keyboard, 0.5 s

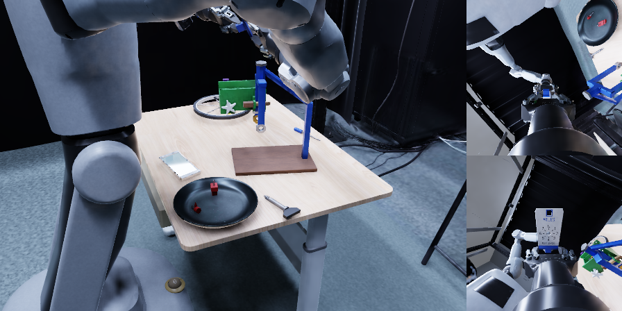R 31 207 995, -46 -11 88, 41 85 32, 66. L 15 210 1007, 47 8 -88, 42 85 30, 22. Camera 628, 0 49 87, 100 1 0

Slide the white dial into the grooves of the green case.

R> x13 L> a8 r2 w14 z7
